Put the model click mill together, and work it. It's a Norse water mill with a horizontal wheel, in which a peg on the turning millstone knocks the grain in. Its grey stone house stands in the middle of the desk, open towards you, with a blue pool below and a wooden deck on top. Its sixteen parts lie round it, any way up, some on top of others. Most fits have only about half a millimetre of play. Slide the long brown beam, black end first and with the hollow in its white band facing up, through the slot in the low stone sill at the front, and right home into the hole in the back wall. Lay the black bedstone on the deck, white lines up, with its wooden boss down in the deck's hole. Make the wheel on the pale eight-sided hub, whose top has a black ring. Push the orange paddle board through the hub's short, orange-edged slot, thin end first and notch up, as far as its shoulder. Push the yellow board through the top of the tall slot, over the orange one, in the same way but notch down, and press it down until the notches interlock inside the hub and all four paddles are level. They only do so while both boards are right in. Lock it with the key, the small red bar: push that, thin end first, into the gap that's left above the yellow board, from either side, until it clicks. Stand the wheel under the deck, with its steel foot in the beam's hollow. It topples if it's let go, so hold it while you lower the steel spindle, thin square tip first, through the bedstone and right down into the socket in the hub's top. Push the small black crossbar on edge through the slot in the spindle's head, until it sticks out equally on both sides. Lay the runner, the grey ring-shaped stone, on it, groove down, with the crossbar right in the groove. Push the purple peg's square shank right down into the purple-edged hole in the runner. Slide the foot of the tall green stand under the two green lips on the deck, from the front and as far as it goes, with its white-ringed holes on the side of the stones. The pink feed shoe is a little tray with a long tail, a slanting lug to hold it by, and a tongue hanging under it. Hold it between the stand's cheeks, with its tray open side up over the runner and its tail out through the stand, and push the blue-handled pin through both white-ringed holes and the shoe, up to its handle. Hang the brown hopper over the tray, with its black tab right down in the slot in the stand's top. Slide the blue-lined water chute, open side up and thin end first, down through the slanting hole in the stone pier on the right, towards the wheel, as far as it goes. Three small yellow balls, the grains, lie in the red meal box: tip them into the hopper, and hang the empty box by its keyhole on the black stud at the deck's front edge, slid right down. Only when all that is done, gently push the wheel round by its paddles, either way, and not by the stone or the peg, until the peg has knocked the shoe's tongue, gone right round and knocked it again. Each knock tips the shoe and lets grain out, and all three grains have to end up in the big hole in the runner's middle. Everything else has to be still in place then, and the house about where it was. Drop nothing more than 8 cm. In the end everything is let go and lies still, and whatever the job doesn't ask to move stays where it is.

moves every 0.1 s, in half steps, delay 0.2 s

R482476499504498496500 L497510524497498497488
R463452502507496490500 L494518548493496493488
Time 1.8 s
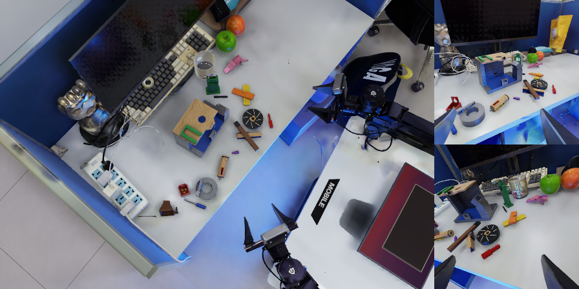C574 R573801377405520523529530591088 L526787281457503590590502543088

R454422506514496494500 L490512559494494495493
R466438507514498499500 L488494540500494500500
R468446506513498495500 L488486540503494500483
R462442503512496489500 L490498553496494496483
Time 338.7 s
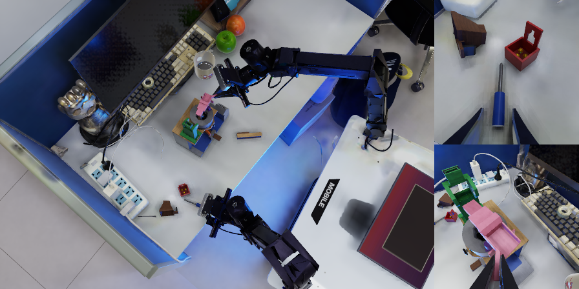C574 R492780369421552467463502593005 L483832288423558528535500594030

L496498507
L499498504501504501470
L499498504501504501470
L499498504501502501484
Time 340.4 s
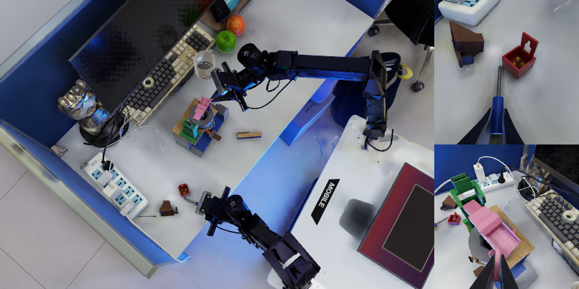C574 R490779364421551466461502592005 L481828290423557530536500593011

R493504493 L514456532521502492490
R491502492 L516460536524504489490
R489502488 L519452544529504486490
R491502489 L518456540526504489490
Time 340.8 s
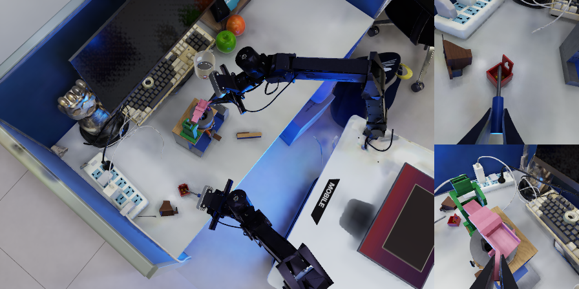C574 R489779363421552467462502593005 L484819296426556537537488592012

R496502496 L518456540531504487490
R497502500 L521452546535504486490
R496502502 L515460538526504489490
R496502502 L515460538529504489490
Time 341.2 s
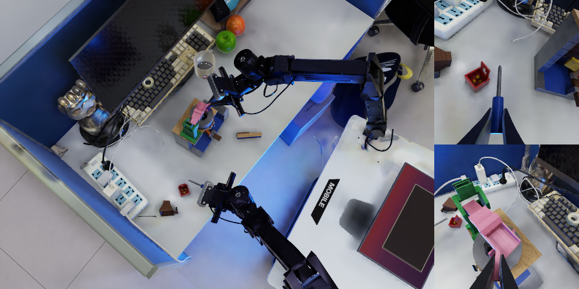C574 R488779361421552466462502592005 L487811303431554548537469588012

L518452543535504486490
L521436554542506484490
L523434558545506484490
L523436558545506484490
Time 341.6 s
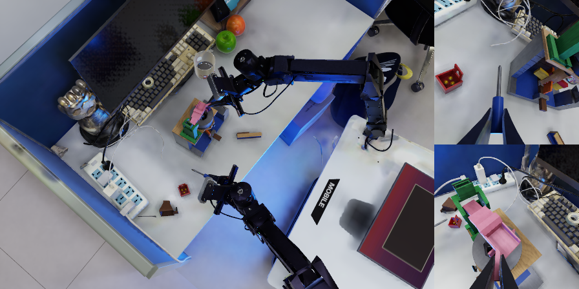C574 R488779361421552467462502593005 L489803311436549559535450579012

L523434558543506485490
L513454539529504492490
L512456538526504492490
L513454542528504490490
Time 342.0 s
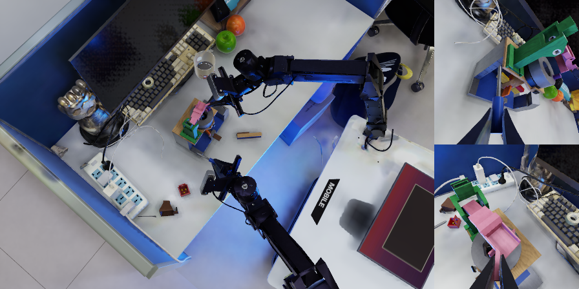C574 R488779361421552467463502593005 L493793321442539572531429563012

L515448546529504492490
L510462531520504493490
L503470524514502496490
L500472524511502497490
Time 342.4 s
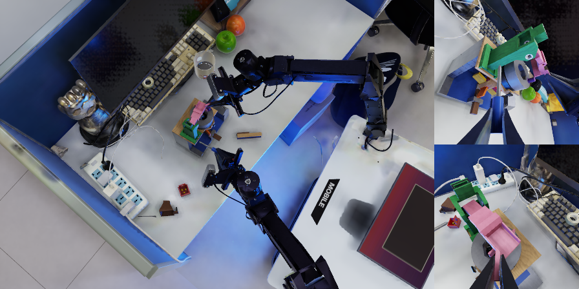C574 R488779361421552467463502593005 L495786327445531577527419552012

L501474525510502498490
L501476523510502498490
L502482518507502498490
L499480516508502500490
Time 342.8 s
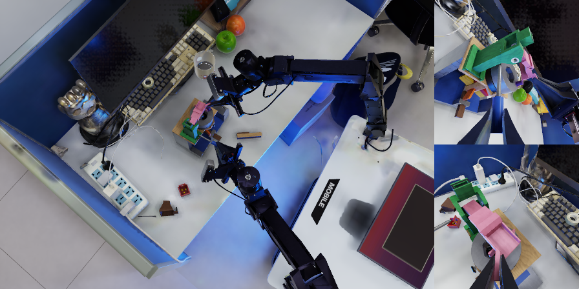C574 R488779361421552467463502593005 L495783331446528579526416547012

L499480516508502500490
L501480517508502500490
L502478515508504500490
L502482510506502500490
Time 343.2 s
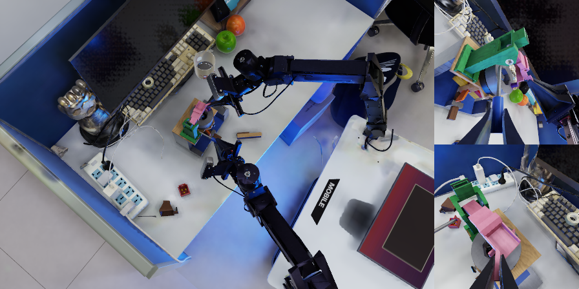C574 R488779361421552467463502593005 L495781334446527580525414545012

L502486507
L502490504
L500494503
L500494503
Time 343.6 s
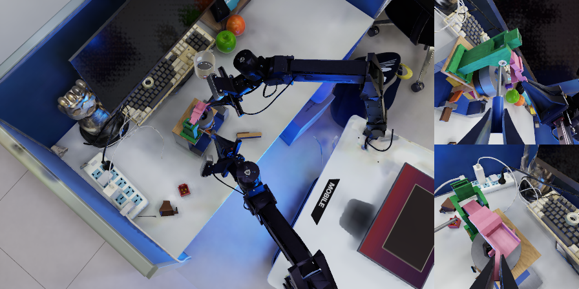C574 R488779361421552467463502593005 L495780335447525581525413543012

L501494501
L501494501
L501494501
L501494501
L501496501
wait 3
R500502494501500501496
R498504490
R497504489
R494500489
R495500493
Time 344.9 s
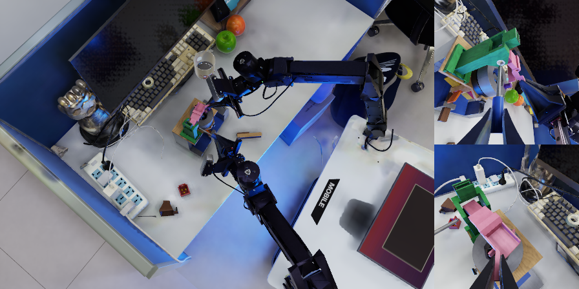C574 R487780360421551467463501593005 L495779336447525581525413543012

R498500496
R499502501
R497504506
R497504506
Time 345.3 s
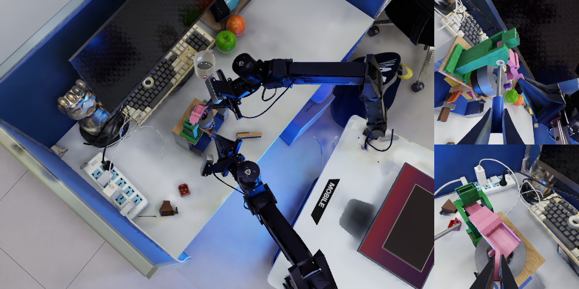C574 R486779359420551468463501593005 L495779336447525581525413543012

R497502506
R501500496500506500496
R502500491500510500496
R501498490499510501496
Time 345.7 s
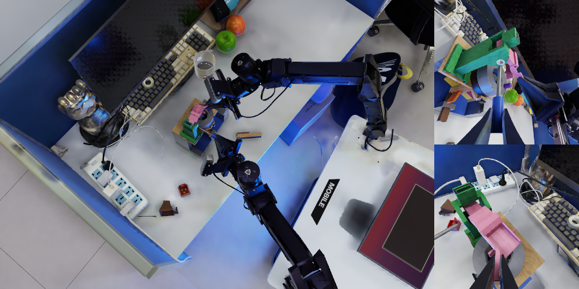C574 R486780359421551468463501593005 L495779336447525581525413543012

R501490493500510503496
R502490491500514503496
R502490489500514503496
R501490493500508503496
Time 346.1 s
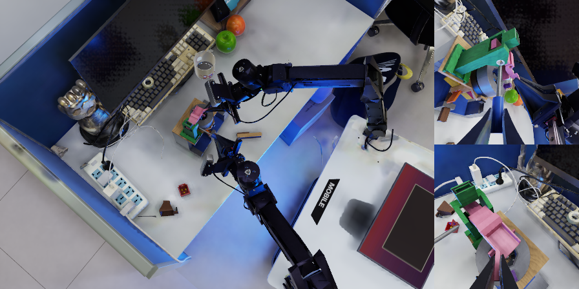C574 R486781357419552473469501595005 L495779336447525581525413543012

R503492500
R503492503
R503492503
R503492503
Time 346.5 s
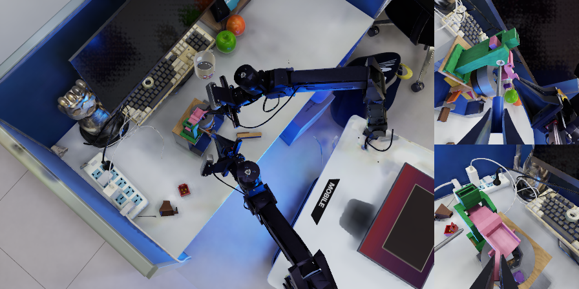C574 R486781356418552477473501596005 L495779336447525581525413543012

R501492501
R500494503
hold
hold
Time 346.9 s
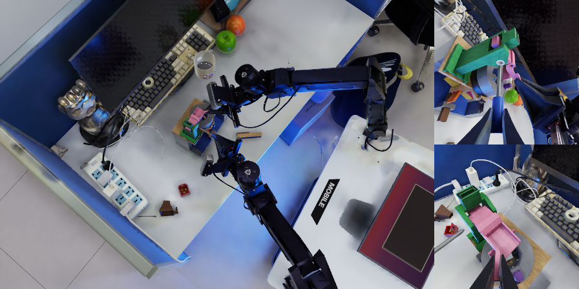C574 R486780356417551477474501596005 L495779336447525581525413543012

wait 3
R497502494500502500496
R494504492
R492506488497504500496
R492510488
R492512488
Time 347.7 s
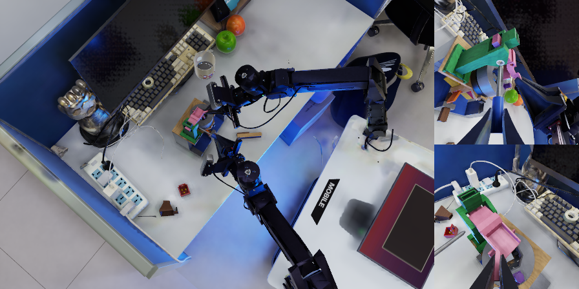C574 R486779355417551478474501597005 L495779336447525581525413543012

R491514486
R491514489
R492512488
R491510489
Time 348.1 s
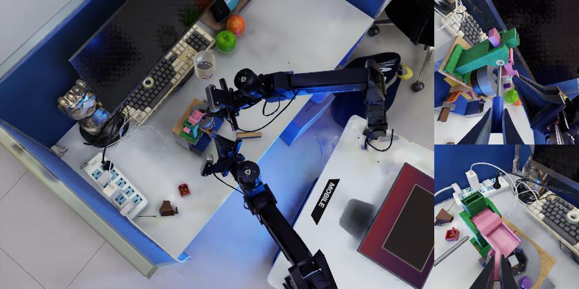C574 R485780353416550478476502597005 L495779336447525581525413543012

R492510490
R494508495
R497506497
R497506497
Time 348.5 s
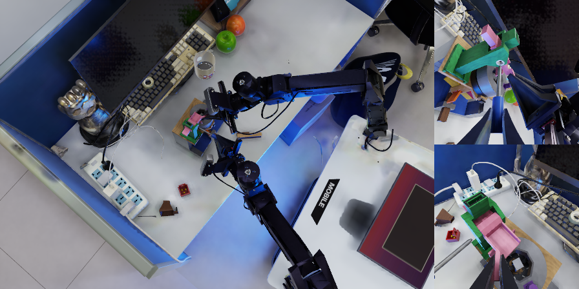C574 R484781352416550478476502597005 L495779336447525581525413543012

R497508497
R497508497
R499506499
hold
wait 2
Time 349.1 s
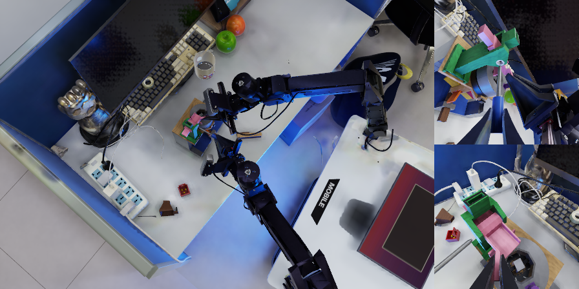C574 R484781351417551478476502597005 L495779336447525581525413543012

hold
R501500499501502499496
L494498500500502503490
L490498499500504503490
L489500501
L489504503
L492504506
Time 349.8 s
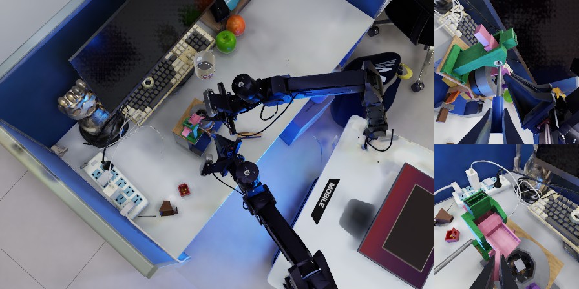C574 R484781351417551479476501597005 L494778336448524582526413542012

L492504506
L487502502
L484500499499496501490
L486500504499498501490
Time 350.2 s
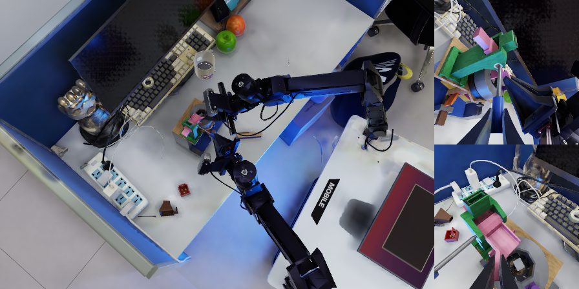C574 R484782351417551479477501597005 L493779336449524583526413541012

L489502506
L490502505
L493500502
L496500502
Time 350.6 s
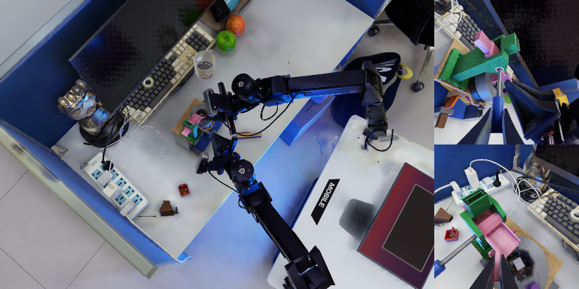C574 R484782351417552480477501597005 L492779337449524582526413542012

hold
L497500500
L494500500
L496500499
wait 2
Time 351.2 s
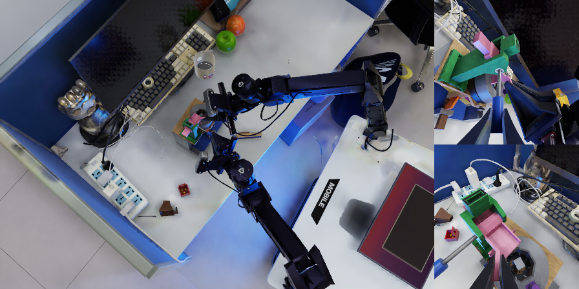C574 R484782351417552479477501597005 L492779337449524582526413542012

hold
L487496502
L476492503501494501490
L471494508
L468496514500498500490
L468496514
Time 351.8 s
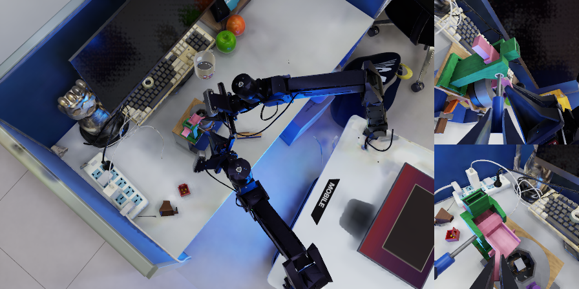C574 R484782351417551479476501597005 L489779338448524582526413542012

L472496513
L480496507
L483496504
L483496504
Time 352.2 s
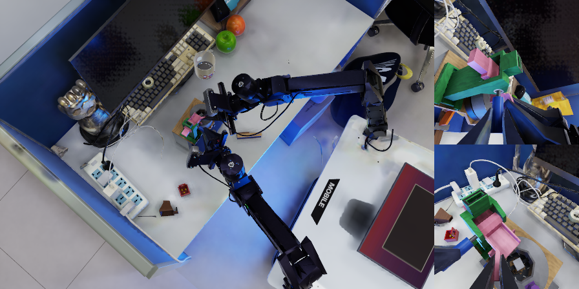C574 R484782351417552480477501597005 L485779341449524582526413542012

L484494499501496501490
L486492495503494503490
L487492496503494503490
L487492496503494503490
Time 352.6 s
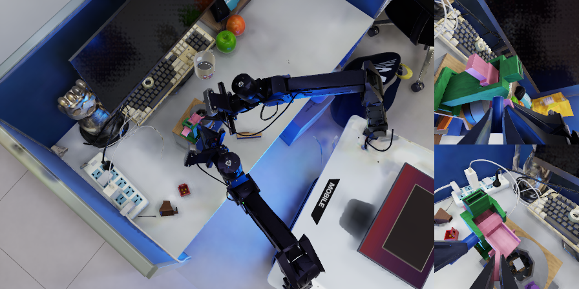C574 R484782351417552480477501597005 L484779342449524582526413542012

L491494498501496501490
L499496499501498501490
L501498501500500500490
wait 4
R501500499499500501514 L500498500500500500514
R501500499499500501510 L500498500500500500510
R500500500500500500506 L500500500500500500507
R498502509 L503504500
R498504509 L503504500
R499504507 L501504499
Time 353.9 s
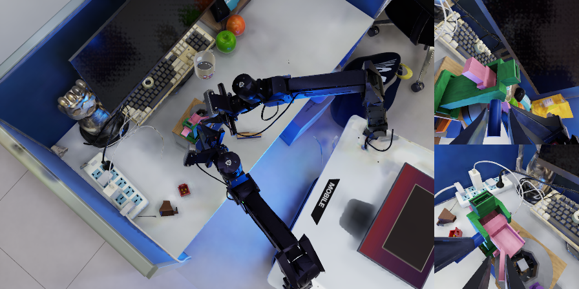C574 R484781350417551477475502597014 L483778342448524582526413542021

R518494513 L512500481
R536484517 L524496465
R545474516 L529486456
R546472509 L529488456
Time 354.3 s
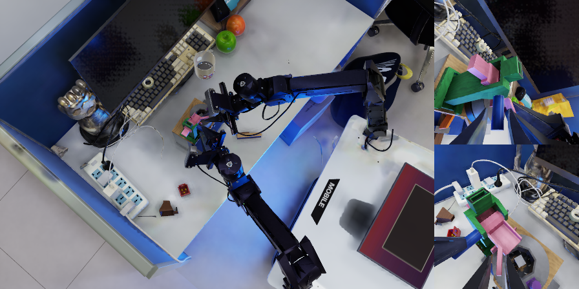C574 R486781352417552479477502597014 L484778340448524582526413542021

R556480516501502501500 L511506456498494493509
R565484524500508500500 L494520456496488486509
R567480531500512500500 L484530453495482479505
R539484522501508501500 L489522468496488486500
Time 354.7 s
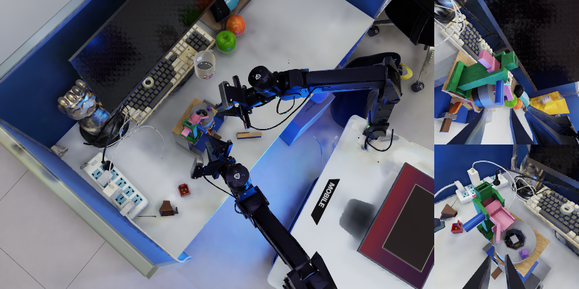C574 R496775355416551481479502598014 L488776332447525581524413542027

R541492524500512500500 L487520475496488486512
R557498527499516499500 L485524475495484482512
R565488535499520501500 L482526470495480476506
R542490525500514503500 L485516478498486485500
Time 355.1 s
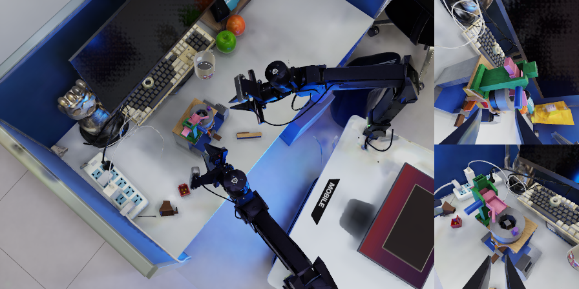C574 R506772359415550486485501599014 L485780326443532576512412546037

R542496525499514501500 L488516481498486485511
R555496528499518501500 L486520479495484482511
R565488535499524501500 L483524474495480479507
R542494525500516500500 L486520479496484483500
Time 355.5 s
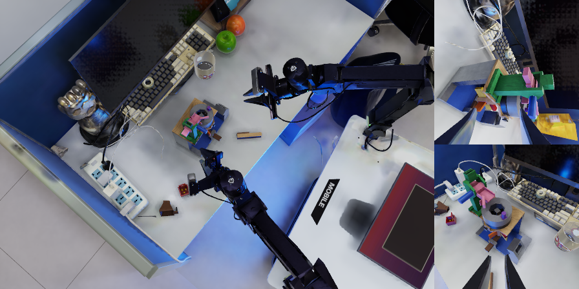C574 R517770364413549495495501600014 L483783322440539570499413549048

R544500526500516497500 L488522481496486483512
R557500530499518499500 L486522479495484482511
R567492536500522500500 L483526477493480478506
R545498525499516499500 L489522482494484483500
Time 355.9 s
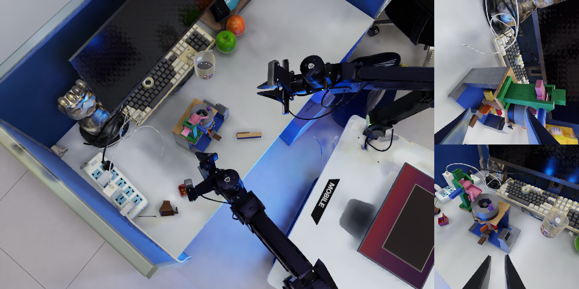C574 R527767369412547505506501600014 L480786319438547563486414550059

R545502525499514499500 L491522481495484482512
R557502530497514497500 L488524478496482480512
R568494535499516499500 L485526475495480479506
R545500522500510497500 L491522481495486485500
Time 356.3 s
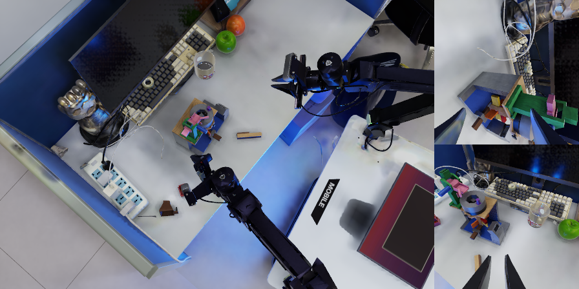C574 R537765375412546514516502599014 L478789316438555556472418550070

R517508508 L488524478492482479508
R503512503 L482530470492474471508
R500510503 L478536461490470467505
R499508501 L482540460490468467500
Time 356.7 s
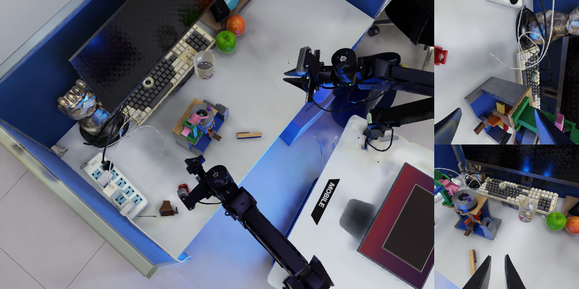C574 R545763378413546518522502598014 L475791313439563547458423548079

R499508501 L484540461490468467500
R499508501 L487538461490468464500
R499506501 L485538460490468464500
R500504500 L488538460490470464500
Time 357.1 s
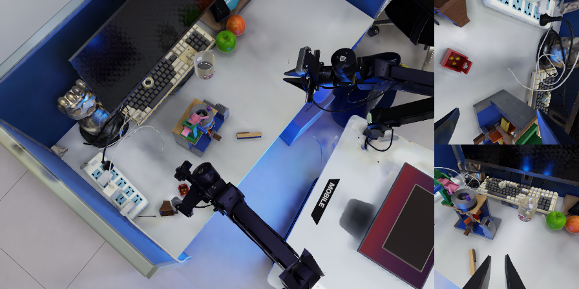C574 R545763378413546518522502598014 L470797307445577533435436541081

L488540460490470464500
L489538458490470464500
L489538458490470464500
L492538458490468464500
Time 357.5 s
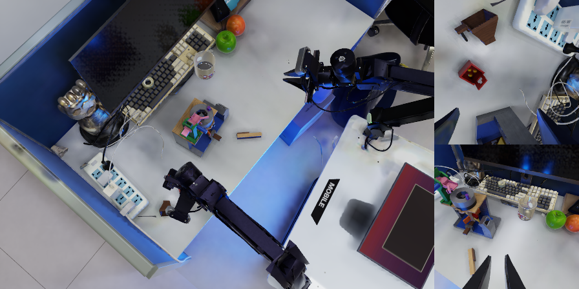C574 R545764378414547519522502598014 L465802301457588520417453530081

L494540456488468462500
L492540455488470462500
L492542452490470464500
L494540454488472465500
